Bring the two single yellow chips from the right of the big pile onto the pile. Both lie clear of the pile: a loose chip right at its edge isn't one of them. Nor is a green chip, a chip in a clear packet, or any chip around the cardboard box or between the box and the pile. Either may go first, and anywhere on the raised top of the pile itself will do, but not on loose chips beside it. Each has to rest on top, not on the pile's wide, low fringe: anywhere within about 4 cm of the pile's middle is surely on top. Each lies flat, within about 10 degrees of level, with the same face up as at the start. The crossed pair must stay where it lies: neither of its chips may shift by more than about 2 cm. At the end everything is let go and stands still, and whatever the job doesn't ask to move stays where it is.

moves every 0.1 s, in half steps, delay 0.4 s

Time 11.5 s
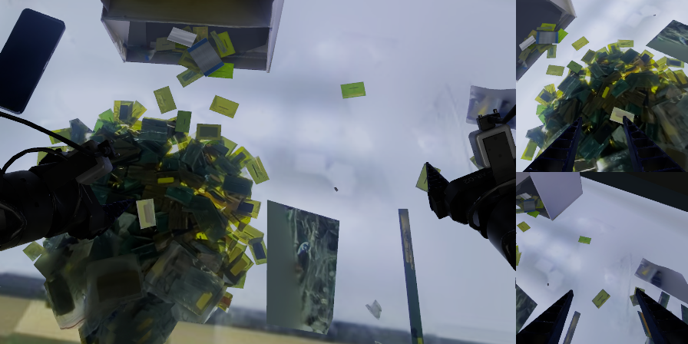C576 R568713313476569568592492540081e584687208 L452725306556574538553503416054e383659223

R512554495485468491490 L464448537509468491500
R508554495485466493493 L466450536507468489500
R506532498490482497500 L479472521504482494500
R506528498492486497500 L483476517504486496500
R504532496492478495500 L475472522506480494500
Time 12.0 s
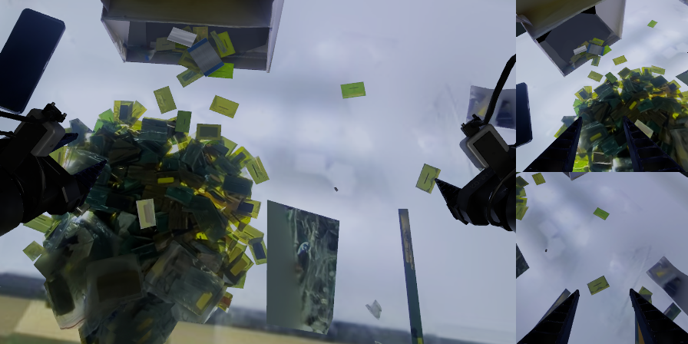C576 R571726312463579549573492568065e592681215 L442711316547566559576503436054e381657217

R504534496490480495500e516472533 L478470524506480494500
R502518500494488496500e519476519 L487484511502488496500
R506516500496490496500 L491484511504492498500
R502518498496488498500 L487484513504490498500
R502518498496490498500 L487486511502490498500
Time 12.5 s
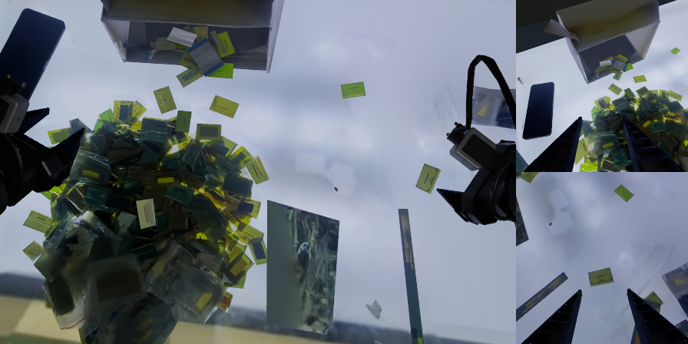C576 R572736311457585532556496583060e594676224 L435702323537560571589500454054e383660214

R500514498496492498500e511482515 L491488511502492498500
R498510500496494498500e515478515 L493488509502494498500
R504510500498494496500 L493490509502494498500
R502510498498494498500 L493490509502494498500
R502510500496494498500 L492492507502494498500
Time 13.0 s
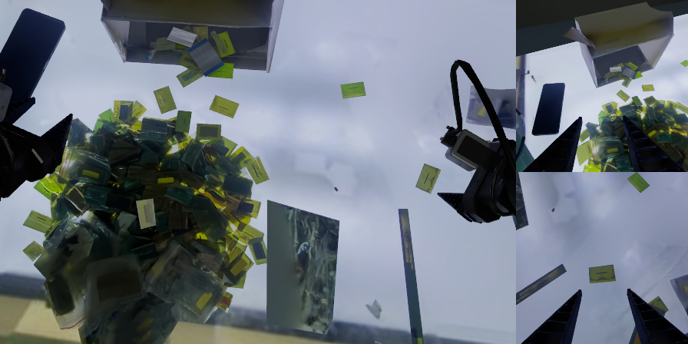C576 R572740311457586526548498588060e596673229 L433699325533557575592500460054e384662214

R500510500496494498500 L492490507502494498500
R498506500e508488505 L496494504
R504502498
hold
hold
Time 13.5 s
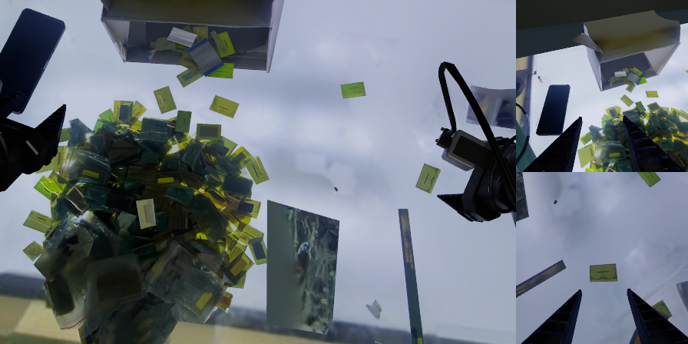C576 R573742311457588521543500590060e597670232 L431697327530556577594498465054e385663214

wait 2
R492504505
R486508507
R477520512
R475530512500498500500
R482522507e503488514
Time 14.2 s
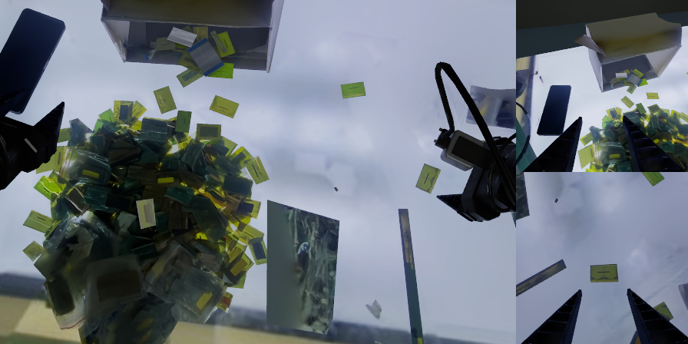C576 R572743311457588520542500591060e598668233 L431696328530555578594498466054e385663214

R500516500
R506518500
R502518500
R504514500
R502508498500500500472
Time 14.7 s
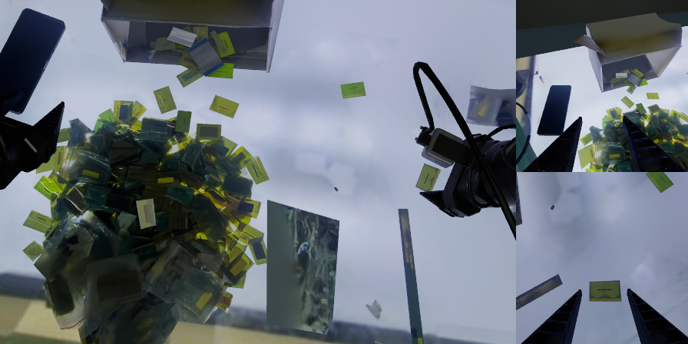C576 R568747313456588520542500591060e596668236 L431696328530555578594498466054e385663214

R504506498500500500472
R504506496500498498484e506490504
R504506496498498498491
R504506496498500498491
R504506496500500500491
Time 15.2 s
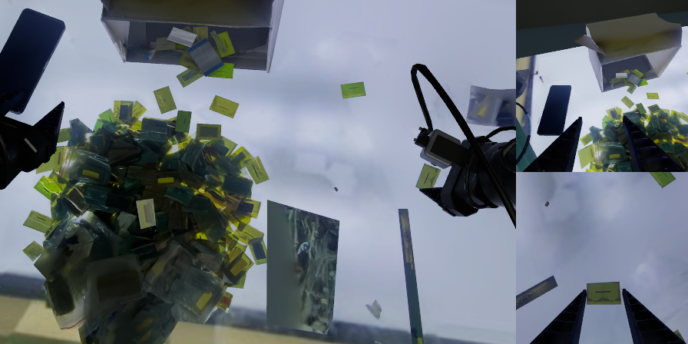C576 R567750313456587521542499591045e598664238 L431696328530555578594498466054e385663214

R504484496
R504462494
R500470500
R498490502
hold
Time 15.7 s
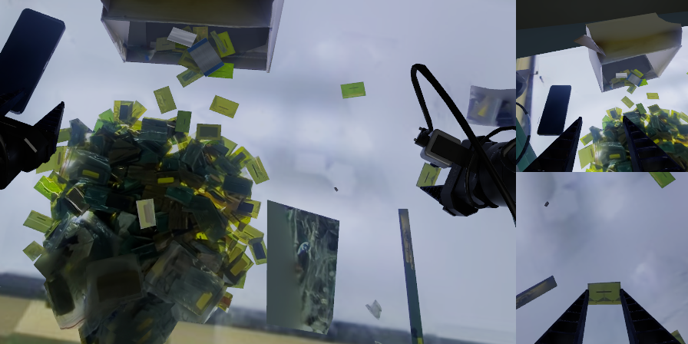C576 R568749313456587521542499591042e599662238 L431696328530555578594498466054e385663214

hold
R490494499
R480490497
R470490496500496500490
R459492493
R443488492500494500490
